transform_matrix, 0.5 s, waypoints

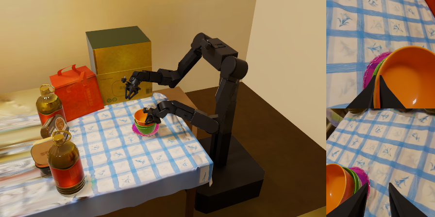R 570 -151 202, 58 47 -66, 40 -88 -28, 33. L 515 78 133, 65 -24 -72, -7 -96 25, 6. Camera 908 1487 1243, -28 -78 -56, -94 34 0
right matrix: 0.709 0.397 0.583 0.570 0.101 -0.875 0.473 -0.151 0.698 -0.276 -0.660 0.202; gripper: 0.033
left matrix: 0.755 -0.068 0.652 0.515 0.116 -0.965 -0.236 0.078 0.645 0.254 -0.721 0.133; gripper: 0.006

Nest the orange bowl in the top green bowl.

right gripper: 0.035
left matrix: 0.763 -0.063 0.644 0.517 0.114 -0.967 -0.230 0.081 0.637 0.248 -0.730 0.135; gripper: 0.035
